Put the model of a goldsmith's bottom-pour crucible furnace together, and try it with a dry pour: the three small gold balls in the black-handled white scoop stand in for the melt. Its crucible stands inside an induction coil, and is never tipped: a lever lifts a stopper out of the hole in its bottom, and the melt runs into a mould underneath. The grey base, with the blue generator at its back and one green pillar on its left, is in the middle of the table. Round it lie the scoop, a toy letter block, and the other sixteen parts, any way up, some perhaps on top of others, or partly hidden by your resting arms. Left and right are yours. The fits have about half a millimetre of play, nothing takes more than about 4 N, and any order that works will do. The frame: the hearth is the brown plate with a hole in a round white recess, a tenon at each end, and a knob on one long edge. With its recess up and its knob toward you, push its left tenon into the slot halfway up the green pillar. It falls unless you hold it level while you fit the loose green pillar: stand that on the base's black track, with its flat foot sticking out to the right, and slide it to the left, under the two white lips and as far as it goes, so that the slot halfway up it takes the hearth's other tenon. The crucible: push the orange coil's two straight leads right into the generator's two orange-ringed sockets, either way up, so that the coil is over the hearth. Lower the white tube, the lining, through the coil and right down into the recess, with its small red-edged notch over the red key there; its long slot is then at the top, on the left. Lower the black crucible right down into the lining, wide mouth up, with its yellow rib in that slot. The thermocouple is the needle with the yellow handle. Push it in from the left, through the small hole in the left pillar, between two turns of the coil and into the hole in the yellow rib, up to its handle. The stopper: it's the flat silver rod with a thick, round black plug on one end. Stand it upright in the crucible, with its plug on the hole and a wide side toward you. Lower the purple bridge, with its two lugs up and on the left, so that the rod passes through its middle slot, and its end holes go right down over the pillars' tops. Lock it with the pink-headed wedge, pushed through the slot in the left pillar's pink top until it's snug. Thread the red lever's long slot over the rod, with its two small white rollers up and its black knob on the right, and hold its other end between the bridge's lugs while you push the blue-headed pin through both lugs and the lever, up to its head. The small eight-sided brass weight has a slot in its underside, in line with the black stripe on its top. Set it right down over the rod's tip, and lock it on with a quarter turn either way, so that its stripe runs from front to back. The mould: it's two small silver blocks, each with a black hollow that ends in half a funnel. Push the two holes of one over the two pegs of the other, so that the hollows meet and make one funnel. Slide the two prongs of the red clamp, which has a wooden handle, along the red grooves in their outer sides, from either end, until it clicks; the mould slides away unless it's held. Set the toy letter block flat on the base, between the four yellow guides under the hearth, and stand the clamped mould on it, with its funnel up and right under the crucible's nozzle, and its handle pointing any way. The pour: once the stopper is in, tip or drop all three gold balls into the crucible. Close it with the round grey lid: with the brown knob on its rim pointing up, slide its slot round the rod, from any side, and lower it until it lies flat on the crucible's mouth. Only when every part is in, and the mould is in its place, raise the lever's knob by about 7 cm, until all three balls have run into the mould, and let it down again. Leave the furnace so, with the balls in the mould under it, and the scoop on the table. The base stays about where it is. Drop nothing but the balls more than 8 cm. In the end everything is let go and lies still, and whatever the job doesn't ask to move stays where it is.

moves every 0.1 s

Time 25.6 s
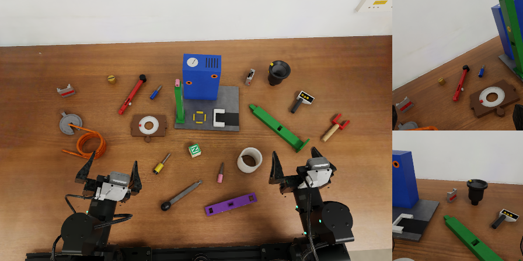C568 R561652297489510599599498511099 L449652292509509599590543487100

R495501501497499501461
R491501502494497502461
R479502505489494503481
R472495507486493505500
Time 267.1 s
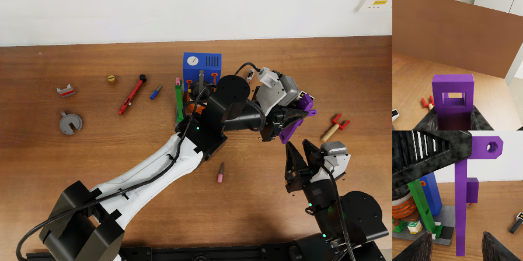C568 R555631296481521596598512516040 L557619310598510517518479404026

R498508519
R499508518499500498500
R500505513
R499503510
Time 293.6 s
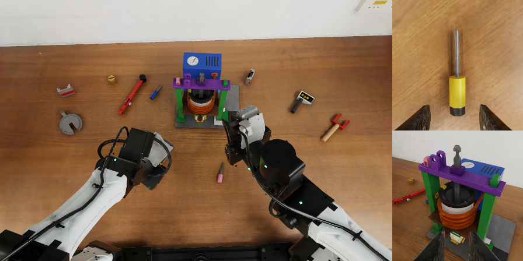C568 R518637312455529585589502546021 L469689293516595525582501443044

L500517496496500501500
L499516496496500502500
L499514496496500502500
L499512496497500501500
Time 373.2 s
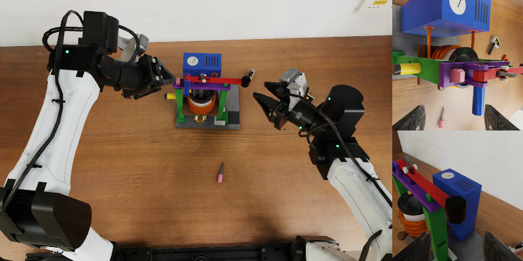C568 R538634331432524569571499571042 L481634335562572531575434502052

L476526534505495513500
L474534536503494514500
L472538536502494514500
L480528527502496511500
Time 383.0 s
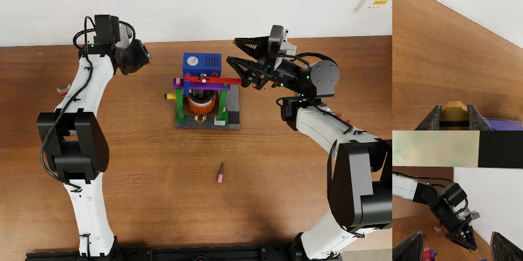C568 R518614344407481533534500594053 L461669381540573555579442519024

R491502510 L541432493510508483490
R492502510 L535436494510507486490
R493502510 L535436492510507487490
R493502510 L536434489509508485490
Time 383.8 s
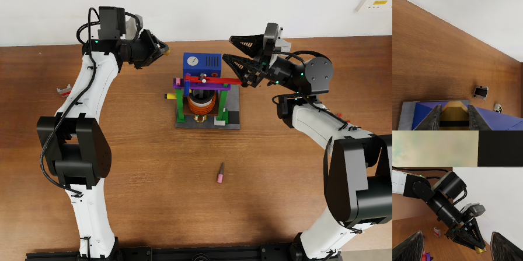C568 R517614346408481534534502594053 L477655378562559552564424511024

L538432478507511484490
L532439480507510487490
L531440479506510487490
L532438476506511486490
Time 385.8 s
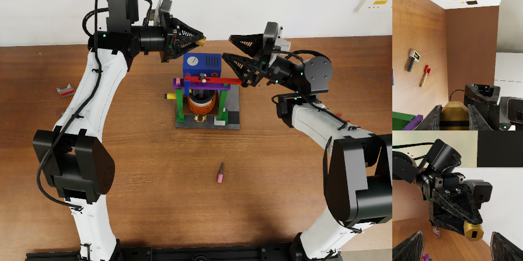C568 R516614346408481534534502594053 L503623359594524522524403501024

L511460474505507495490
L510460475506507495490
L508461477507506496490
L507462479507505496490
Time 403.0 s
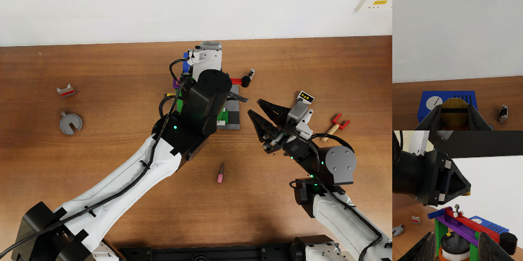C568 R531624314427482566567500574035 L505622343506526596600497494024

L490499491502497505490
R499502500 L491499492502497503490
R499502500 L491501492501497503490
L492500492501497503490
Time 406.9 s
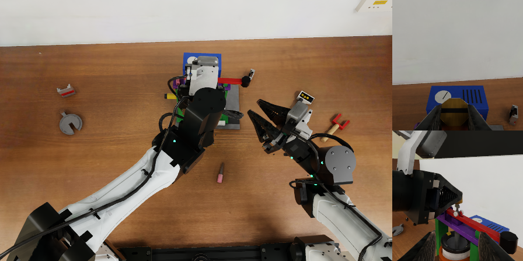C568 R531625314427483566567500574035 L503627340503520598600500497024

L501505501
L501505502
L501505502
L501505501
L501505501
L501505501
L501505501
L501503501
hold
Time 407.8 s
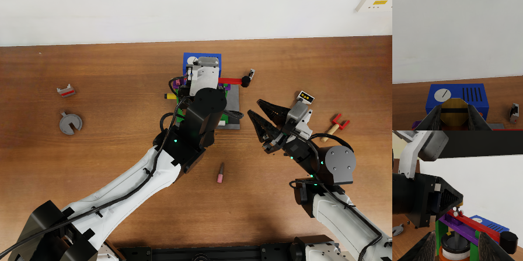C568 R531625314427483566567500574035 L503628340503521598600501497024

hold
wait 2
L500502500501500499490
L500505500
L500509500
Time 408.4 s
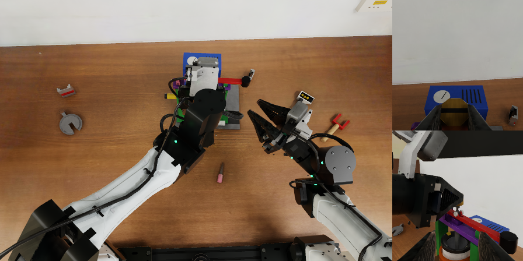C568 R531625314427483566567500574035 L503628340503519598600499497024

L500511499
L500508499
L499506500
L500503500
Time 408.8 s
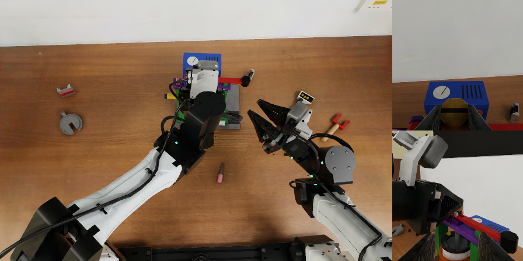C568 R531625314427483566567500574035 L503630340503520598600500497024

hold
hold
L495495500501501500490
L491489501502503499490
L492488501503508499490
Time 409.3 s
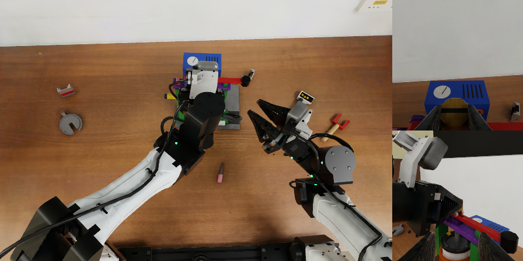C568 R531625314427483566567500574035 L503630340504520598600500496024

L494487500503513499490
L496487498502517499490
L496487498502518500490
L497487498503519500490
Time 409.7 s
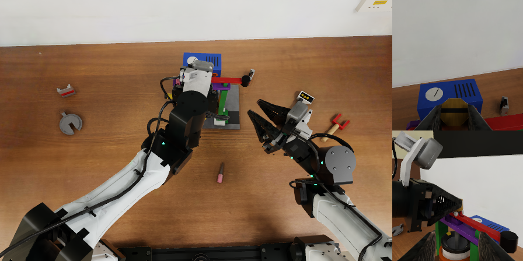C568 R531625314427483566567500574035 L503630340520520596598500480024

L497487498503519500490
L497487498503519500490
L497487498503519500490
L497486497503519500490
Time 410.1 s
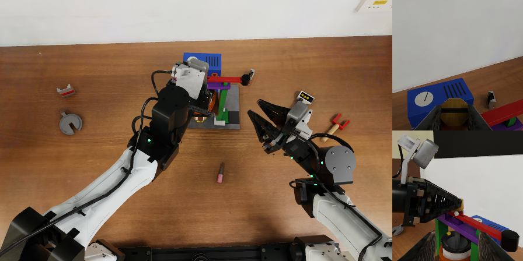C568 R531625314427483566567500574035 L503630341537520591592499462024

L497486497504519500490
L498486500504519500490
L500487503503519500490
L500487503503519500490
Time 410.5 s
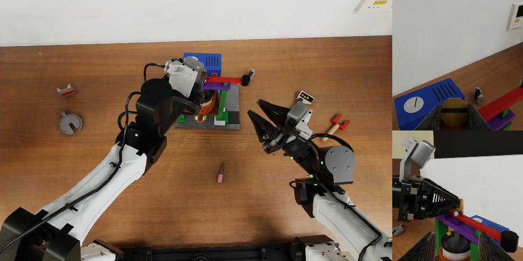C568 R531625314427483566567500574035 L503630341554520582584499445024

L500486503503519500490
L500486503504519500490
L499486503504519500490
L499486503504519500490
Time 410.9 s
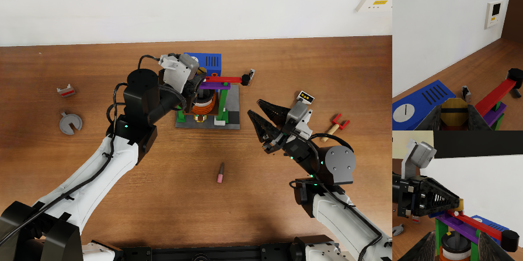C568 R531625314427483566567500574035 L503630341568520571572499431024

L499486502504519500490
L499487502504519500490
L499487502504519500490
L499487502504519500490
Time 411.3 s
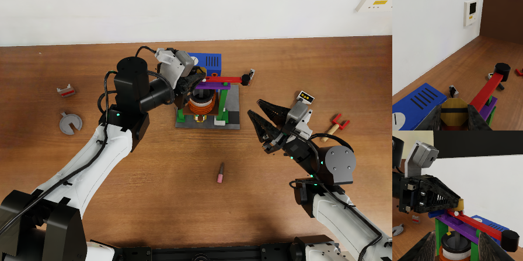C568 R531625314427483566567500574035 L503630341579520558560499420024

L499487502504519500490
L499487502505519500490
L498487502505519500490
L498488502506519500490
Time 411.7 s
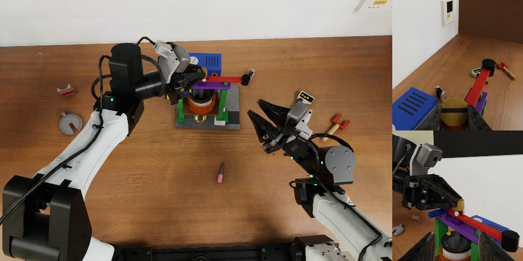C568 R531625314427483566567500574035 L503630341589521540542497409024

L498488502506519500490
L497488502507519499490
L497488502507519499490
L497489502507519499490
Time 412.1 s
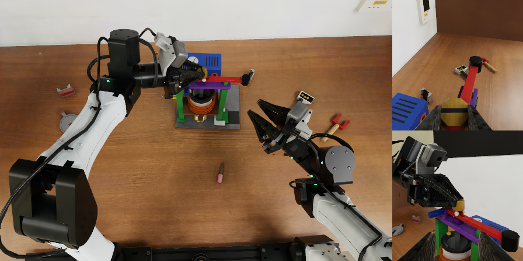C568 R531625314427483566567500574035 L504630341595522522524494403024

L496489502509519499490
L496489502510518498490
L496489502512518496490
L496490502512515495490
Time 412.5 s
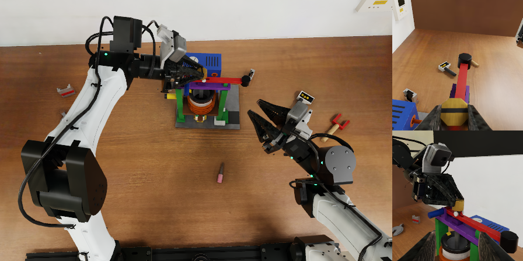C568 R531625314427483566567500574035 L504631341597524505507491401024

L496489503513512495490
L498492502512508495490
L500494501510505495490
L501497499505503496490
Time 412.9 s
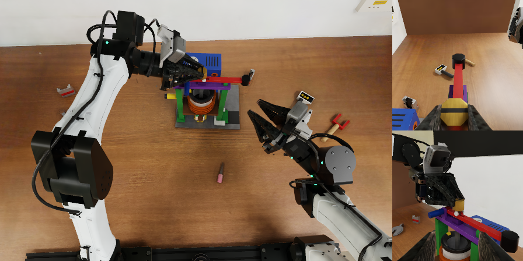C568 R531625314427483566567500574035 L504630341597522499500499400024

L502499498501503497490
L501500498500502497490
L500499498500502497490
L500499499499502497490
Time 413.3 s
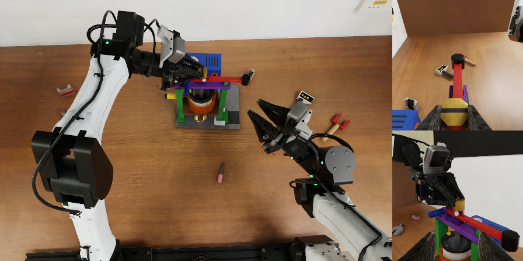C568 R531625314427483566567500574035 L504630341598522499499501400024

L500500498499502497490
L500499498499501497490
L500499499498501497490
L500500498497501498490
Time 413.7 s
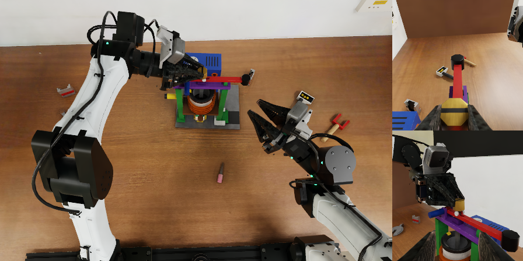C568 R531625314427483566567500574035 L504630341598521499498502400024

hold
hold
hold
hold
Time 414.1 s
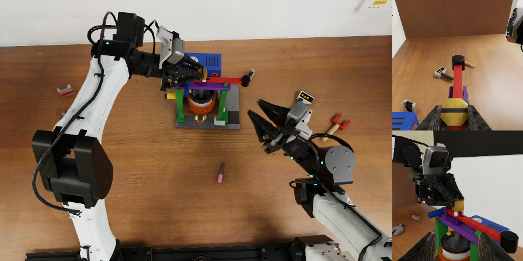C568 R531625314427483566567500574035 L504630341598520498498501400024

L500499501501500501490
L500499502503499502490
L500499503503499502522
L500499503503499502522
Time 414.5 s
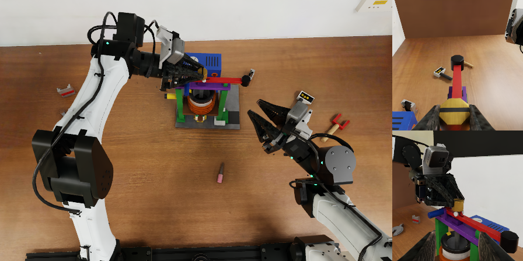C568 R531625314427483566567500574035 L504631340598520498498499400035

L500499503503499502518
L500498502503499502500
L500497502504499501500
L500496501504500501500
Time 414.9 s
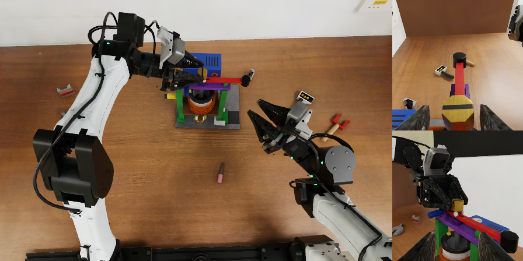C568 R531625314427483566567500574035 L504631341598521499499500400045

L500496500
L500496499
L501496500
L501497500
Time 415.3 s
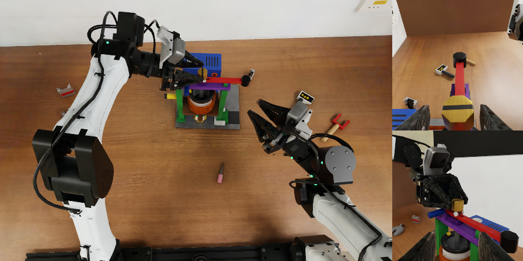C568 R531625314427483566567500574035 L504631341598522499499501400045

L501497500
L500497500
L501498500
hold
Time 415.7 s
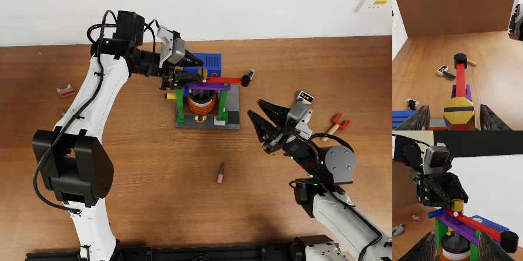C568 R531625314427483566567500574035 L504631341598522499498503400045

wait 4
R502502505497502501508 L494499501
R504504510495504502508 L488498502499499500500
R508508521490508504500 L477497504
R512511530486512506500 L469499505
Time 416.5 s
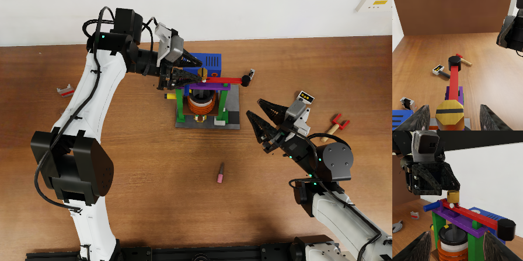C568 R532628315428487569569505573042 L503628339597523497498499400045

R516512537484515507500 L467500508504499498500
R518506539486517507500 L472499508508500497500
R519506539486518507500 L484499506508500497500
R520508538486519506500 L492500505507501497500
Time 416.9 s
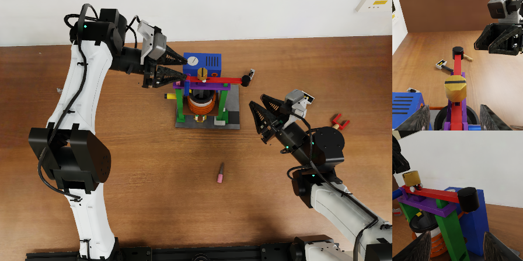C568 R537639327442504581579526556042 L494628341597524499499500400045

R521510535486520505500 L496501503504500497500
R521511534487520505500 L496501503502500497500
R522512531488520504500 L496503502
R523514530487520503500 L496503501498499498500
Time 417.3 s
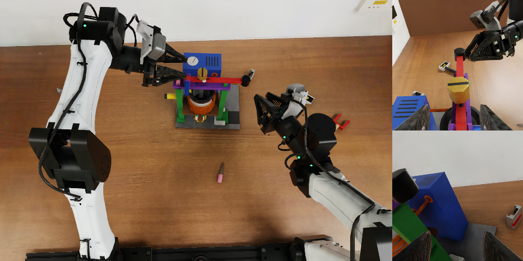C568 R544649335458520588587537533042 L493627341597523499498505400045

R523515527487521502500 L497503501498499498500
R523514526488521501500 L497504500497499499500
R524514523489521500500 L499503500
R526515521489521499500
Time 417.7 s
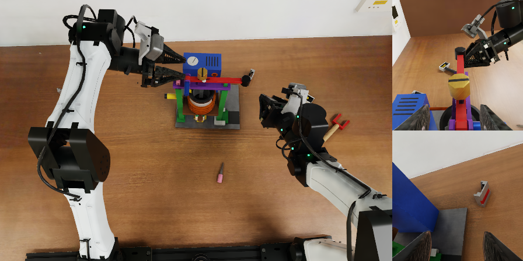C568 R551660340476539589592540507042 L493628342598522499499504400045

R526515517489522498500
R526515516489522497500
R526513513490522495500
R527512512491522494500 L500498499
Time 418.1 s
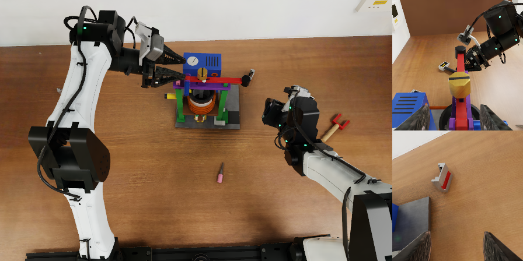C568 R559670341496556582592534482042 L493629342598522499499502400045

R528511509491522493500 L500498499
R529511507491522492500 L500497499
R529509504492521490500 L500497499
R528508502492521489500 L500497499
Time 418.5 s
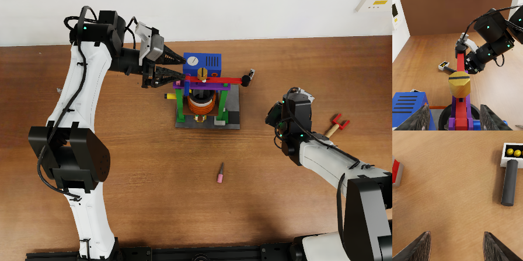C568 R568679339517569570589520459042 L493629342598522499499502400045

R528505501492520488500 L500497499
R526502502494518488500 L500497499
R520496505498514490500 L500498499
R516495509501511492500 L500497499
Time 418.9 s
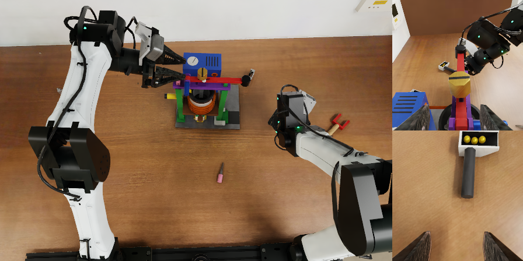C568 R575684336534574558583504445042 L493629342598522499499502400045

R513496512502508494500 L500497499
R512497513502506495500 L500497499
R511497513502505496500 L500498499
R510495513503505497500 L500498499
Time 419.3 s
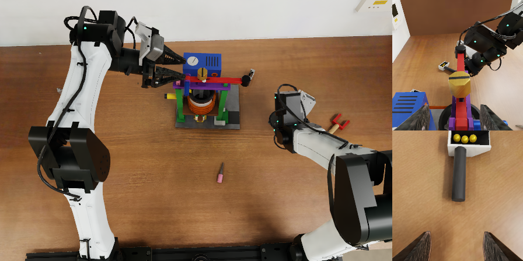C568 R577687337539574555582500442042 L493629342598522499499502400045

R510494514504504497500 L500497499
R510495515504504498500 L500498499
R511495516504504498500
R510494515504503498500
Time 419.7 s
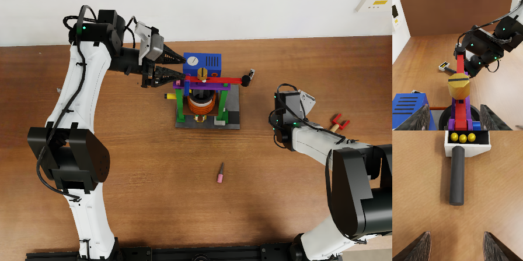C568 R578688338540574554581499441042 L493628341598522500499503400045

R508492514504503498500
R507490512504502498500
R506490512504502498500
R506490511504502498500
